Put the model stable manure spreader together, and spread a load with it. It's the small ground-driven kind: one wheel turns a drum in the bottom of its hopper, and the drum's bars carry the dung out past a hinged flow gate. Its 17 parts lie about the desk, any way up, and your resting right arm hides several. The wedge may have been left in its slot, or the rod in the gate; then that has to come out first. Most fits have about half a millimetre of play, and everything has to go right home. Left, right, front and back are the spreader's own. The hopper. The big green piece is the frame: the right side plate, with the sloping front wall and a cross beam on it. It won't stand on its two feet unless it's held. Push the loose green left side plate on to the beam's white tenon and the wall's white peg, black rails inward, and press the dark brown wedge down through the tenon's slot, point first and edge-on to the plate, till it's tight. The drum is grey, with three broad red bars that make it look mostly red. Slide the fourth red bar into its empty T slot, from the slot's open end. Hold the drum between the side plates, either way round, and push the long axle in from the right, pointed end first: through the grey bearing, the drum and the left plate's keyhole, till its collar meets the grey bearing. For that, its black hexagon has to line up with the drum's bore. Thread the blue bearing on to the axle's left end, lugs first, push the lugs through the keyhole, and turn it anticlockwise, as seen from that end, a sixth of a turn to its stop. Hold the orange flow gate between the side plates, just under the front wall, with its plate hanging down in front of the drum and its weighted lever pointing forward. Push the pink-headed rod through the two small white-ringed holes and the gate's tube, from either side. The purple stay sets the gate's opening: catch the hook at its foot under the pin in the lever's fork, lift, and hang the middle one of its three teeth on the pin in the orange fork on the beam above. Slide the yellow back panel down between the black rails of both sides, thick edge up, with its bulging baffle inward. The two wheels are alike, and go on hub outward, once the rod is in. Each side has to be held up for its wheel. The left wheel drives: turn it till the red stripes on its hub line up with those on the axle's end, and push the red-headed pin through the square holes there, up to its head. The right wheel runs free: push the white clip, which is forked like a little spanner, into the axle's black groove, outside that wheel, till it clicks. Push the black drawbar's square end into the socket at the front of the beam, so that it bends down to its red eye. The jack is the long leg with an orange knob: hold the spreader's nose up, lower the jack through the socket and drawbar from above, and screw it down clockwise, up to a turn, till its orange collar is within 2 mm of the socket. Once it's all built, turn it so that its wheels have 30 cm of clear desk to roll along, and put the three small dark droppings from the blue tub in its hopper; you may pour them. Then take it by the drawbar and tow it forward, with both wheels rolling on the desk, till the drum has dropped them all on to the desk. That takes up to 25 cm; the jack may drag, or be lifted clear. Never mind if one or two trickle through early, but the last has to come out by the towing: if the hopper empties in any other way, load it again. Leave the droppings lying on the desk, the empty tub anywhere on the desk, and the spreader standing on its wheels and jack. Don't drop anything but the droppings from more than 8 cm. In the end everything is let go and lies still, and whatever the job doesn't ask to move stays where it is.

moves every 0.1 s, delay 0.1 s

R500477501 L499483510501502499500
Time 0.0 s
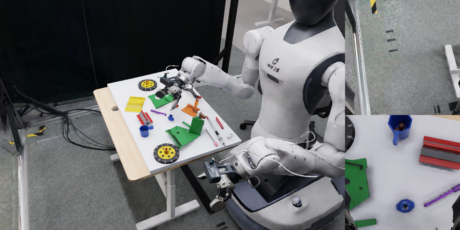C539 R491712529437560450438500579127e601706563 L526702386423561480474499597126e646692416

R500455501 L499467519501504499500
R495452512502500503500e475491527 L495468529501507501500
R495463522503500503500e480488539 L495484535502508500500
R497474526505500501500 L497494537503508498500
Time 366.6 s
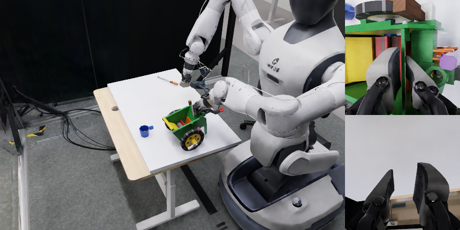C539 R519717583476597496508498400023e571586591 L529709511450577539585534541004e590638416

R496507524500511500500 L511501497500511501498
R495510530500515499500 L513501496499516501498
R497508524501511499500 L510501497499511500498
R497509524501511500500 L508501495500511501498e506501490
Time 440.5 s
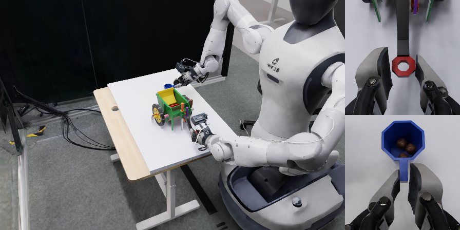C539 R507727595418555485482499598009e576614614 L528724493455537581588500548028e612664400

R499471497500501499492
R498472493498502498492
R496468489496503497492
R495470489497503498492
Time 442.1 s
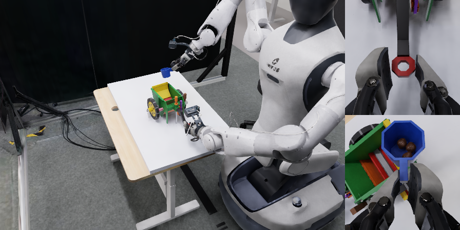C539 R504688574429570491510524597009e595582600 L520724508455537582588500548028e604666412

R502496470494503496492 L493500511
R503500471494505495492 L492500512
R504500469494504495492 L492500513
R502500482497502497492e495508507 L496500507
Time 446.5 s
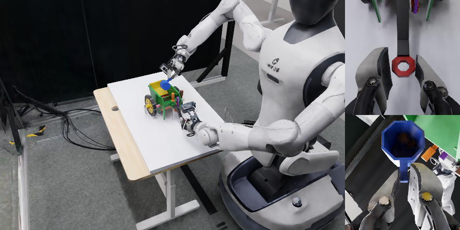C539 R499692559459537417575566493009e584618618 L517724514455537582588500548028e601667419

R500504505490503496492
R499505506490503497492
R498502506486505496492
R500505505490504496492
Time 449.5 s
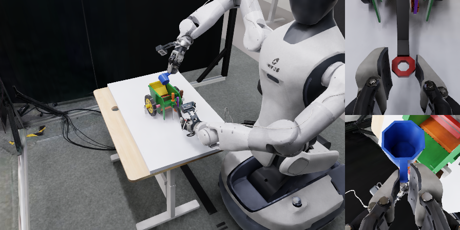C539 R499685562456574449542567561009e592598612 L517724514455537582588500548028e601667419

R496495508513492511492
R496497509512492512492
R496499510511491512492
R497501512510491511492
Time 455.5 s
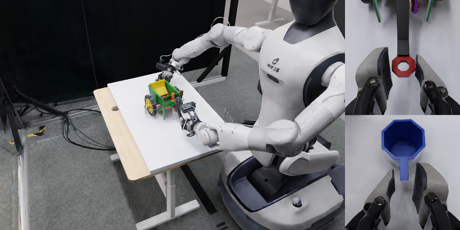C539 R481737609439554442431499572023e572654612 L517724514455537582588500548028e601667419

hold
hold
hold
hold
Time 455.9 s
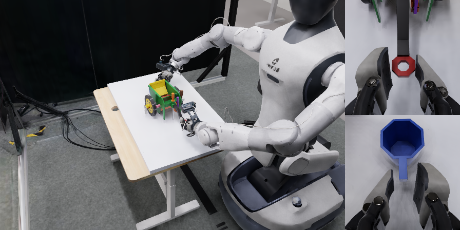C539 R481737609439554442431499572024e572654612 L517724514455537582588500548028e601667419

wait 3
R504490503 L503500493
R507479506 L507500486
R508475507 L510501482
R509478502 L510500483
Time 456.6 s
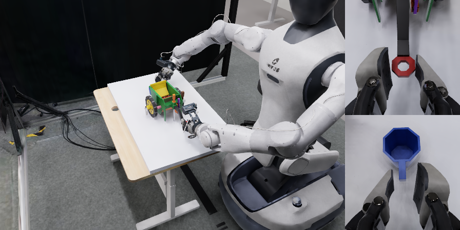C539 R481731610438553442431499573024e574649614 L519724511455536582588500548028e603666416

R509482496 L510500483
R509484492500498499500 L510500483
R509488488499496500500 L510500483
R509491486498496502500 L510500483
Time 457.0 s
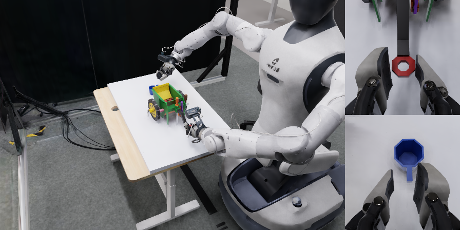C539 R484722608439553441430499571024e576639617 L522724503455536582587500548028e606666409

R510496486497496502500 L510500484
R511499486497496501500 L510500484
R511499486497496501500 L511500483
R511498486497495502500 L511500483
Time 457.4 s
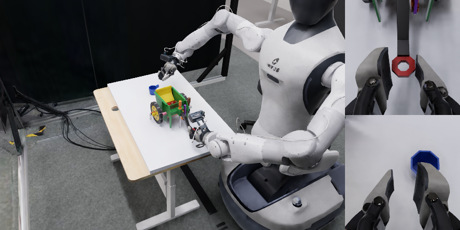C539 R487720601441547435426500567024e577636617 L526724497455536581587500549028e610665403

R510499486497495502500 L510500483
R510499486497496502500 L510500484e514501488
R510499486497496502500 L510500484e514501488
R510500486497495501500 L511500484
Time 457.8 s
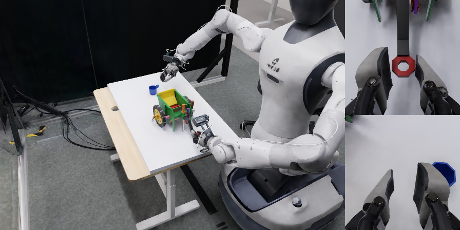C539 R490718595444541428421500562024e577636618 L530724489455537581588500548028e614664397

R509499486497495502500 L511500483
R509499485496495502500 L511500483
R510499485496496502500 L511500484
R510499485497496501500 L510500484
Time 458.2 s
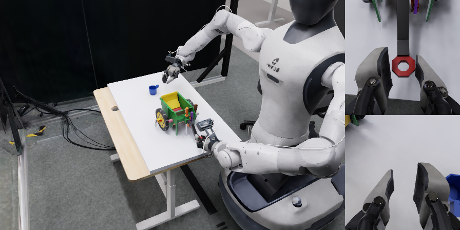C539 R493717589448535422417500556024e577637617 L534724482455537581587500549028e619662392

R511500484497495501500 L510500484
R510498485497495502500 L511500484
R509499485496495502500 L511500484
R509499485496496502500 L511500484
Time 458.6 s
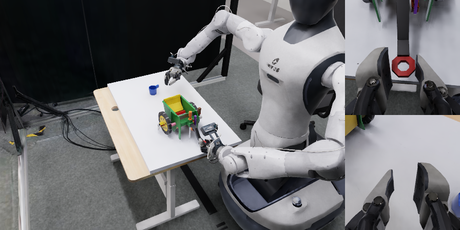C539 R497715582452530417413500550024e577637617 L538724475455537581587500549028e623661388

R509499485497496502500 L511500484
R510499485497495502500 L511500484
R510498485496495502500 L510500484e515500493
R509498484496496502500 L510500484e515500493
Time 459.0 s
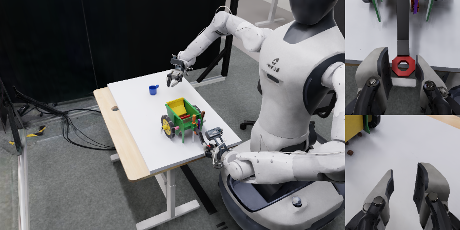C539 R500714576457524413410500544024e576638617 L541724468455537581588500548028e628659385

R505499490498498501500 L506500491
R502501497 L506500492
L507499491
L507500490
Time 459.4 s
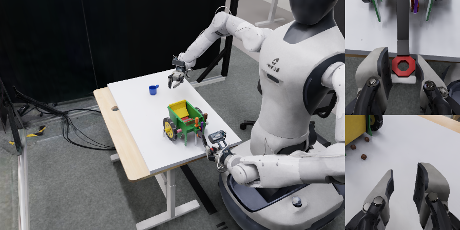C539 R502714573459521411409500542024e576639617 L544724464455537581587500548028e631659383

L504500495
L503500497
L504500496
L505500495
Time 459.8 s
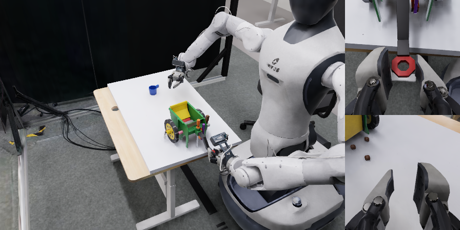C539 R502714573459521411409500542024e576639617 L546724461455537581587500549028e633658382

L505500495
L504500495
L504500496
L502500498
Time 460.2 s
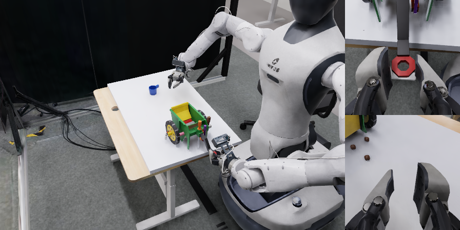C539 R502714573459521411409500542024e576639617 L547724458455537581587500549028e635657381

hold
hold
hold
hold
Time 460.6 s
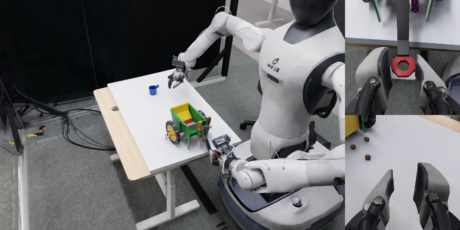C539 R502714573459521411409500542024e576639617 L547724458455537581587500549028e635657381

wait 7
L501502500
L501504500
L500506500
L500508500
L501506500499500499516
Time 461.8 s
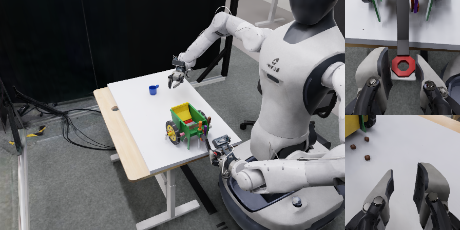C539 R502714573459521411409500542024e576639617 L547725458455536582588500548028e635657381

L501504499499500499516
L501502499499500499513
hold
hold
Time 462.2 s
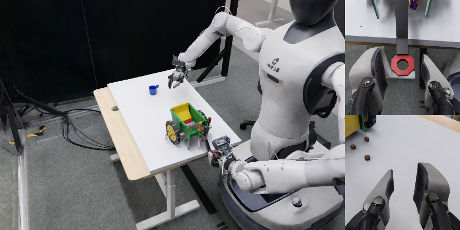C539 R502714573459521411409500542024e576639617 L547727458456537582588500548042e635657381

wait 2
L504493491
L509485484
L508478481503499503500
L506474485507500505500
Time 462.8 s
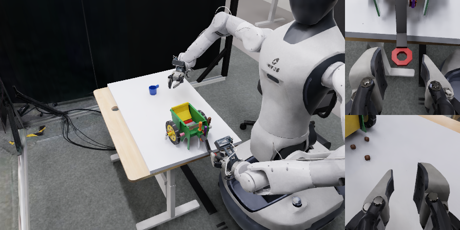C539 R502714573459521411409500542024e576639617 L550723454455537582588499548042e637655379

L504475490510500506500
L502476493513500507500
L502477494513500507500
L501478493513499507500
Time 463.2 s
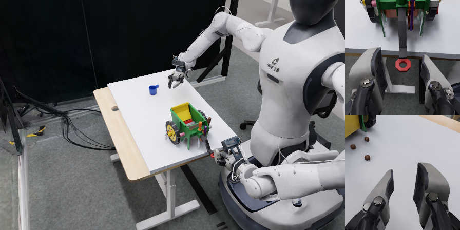C539 R502714573459521411409500542024e576639617 L552710450453516587588500547042e641654377

L500488496507499505500
L500499498
hold
hold
